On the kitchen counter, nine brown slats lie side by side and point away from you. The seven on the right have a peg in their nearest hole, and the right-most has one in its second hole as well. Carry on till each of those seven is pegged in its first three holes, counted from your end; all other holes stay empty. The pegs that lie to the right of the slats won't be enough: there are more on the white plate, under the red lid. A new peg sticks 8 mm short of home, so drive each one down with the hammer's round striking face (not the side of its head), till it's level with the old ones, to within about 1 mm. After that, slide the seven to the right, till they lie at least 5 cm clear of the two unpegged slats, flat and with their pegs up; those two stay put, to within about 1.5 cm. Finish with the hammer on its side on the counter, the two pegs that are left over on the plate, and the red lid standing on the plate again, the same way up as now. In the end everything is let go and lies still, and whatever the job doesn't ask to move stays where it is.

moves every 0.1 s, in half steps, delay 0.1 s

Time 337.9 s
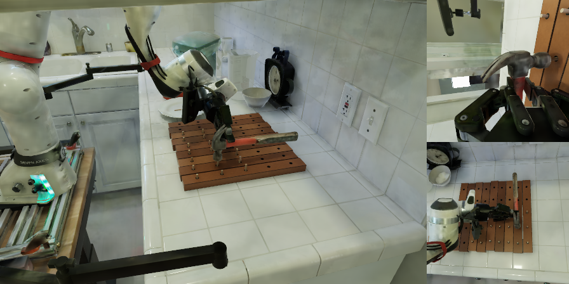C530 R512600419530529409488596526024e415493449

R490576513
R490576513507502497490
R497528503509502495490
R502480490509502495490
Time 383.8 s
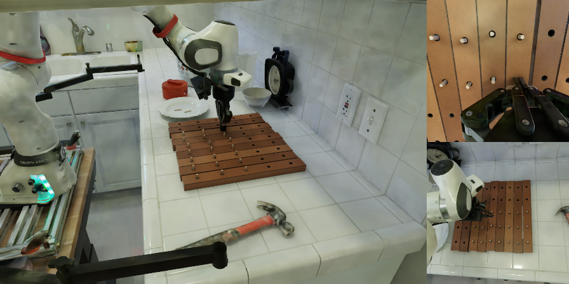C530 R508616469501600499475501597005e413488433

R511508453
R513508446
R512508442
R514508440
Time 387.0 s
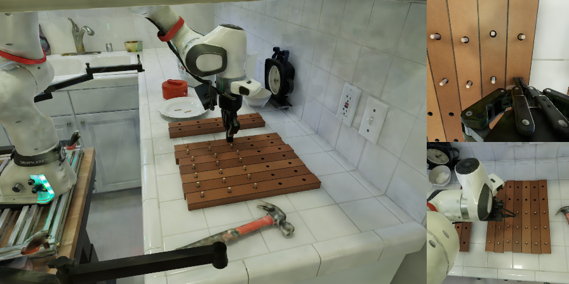C530 R513616450501600498474502597005e414488428

R498508504
R498508504
R498508504
R498508504
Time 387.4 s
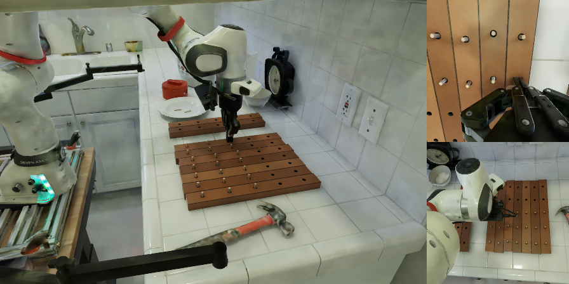C530 R513616450501600499474501596005e414488428

R498508504
R498508504
R497504505500502500540
R498500507500502500540
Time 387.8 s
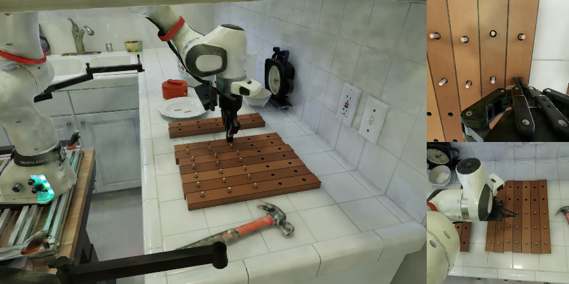C530 R513616450501600499474501596005e414488428

R498498510500500500538
R497498512498500501529
R487482506498500501519
R478468495498502501509
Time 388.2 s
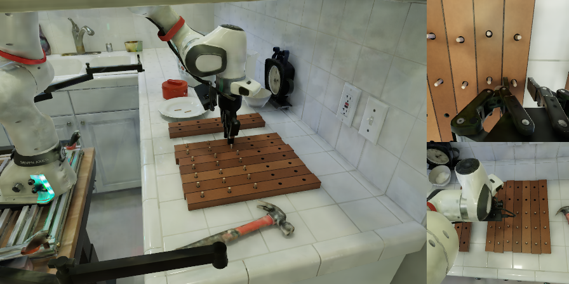C530 R512616452500600500473500596041e414487428

R452436500497506500500
R423408513497510500500
R412388547497516500500
R411376577496522498500
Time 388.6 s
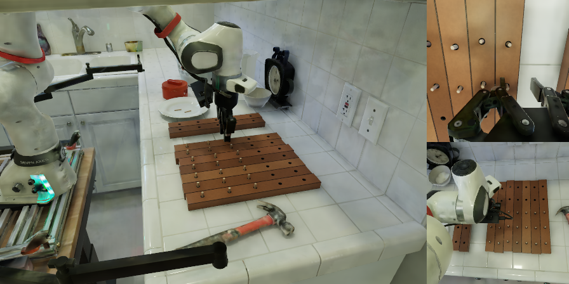C530 R508613455500600501475499597046e410485429

R419398588494524499500
R428424586494522499500
R436448577494522499500
R444466571494522499500
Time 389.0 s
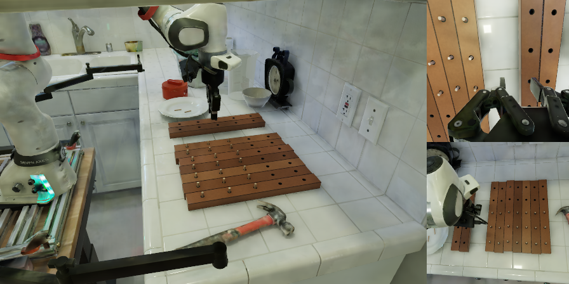C530 R498601470500600501483499598046e399481432

R447474568494524499500
R450474569494524499500
R453474569494522499500
R454472570494522499500
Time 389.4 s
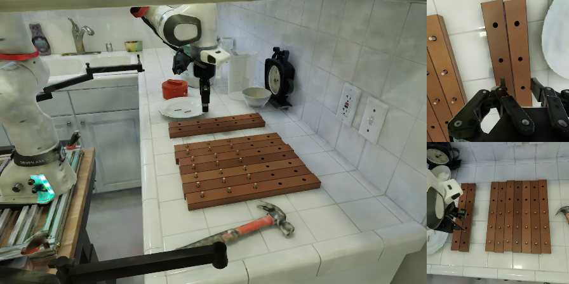C530 R491601484500600501491499600046e396480434

R455472569494522499500
R457472571494522499500
R458474572493522498500
R461474573493522498500
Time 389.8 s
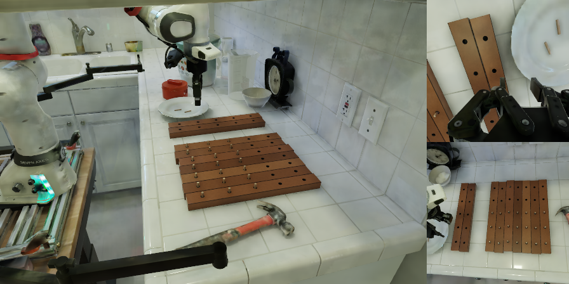C530 R484601497499600502499498600046e395480437

R465474574493522498500
R470474575493522498500
R473478575493520498500
R476480576492520499500
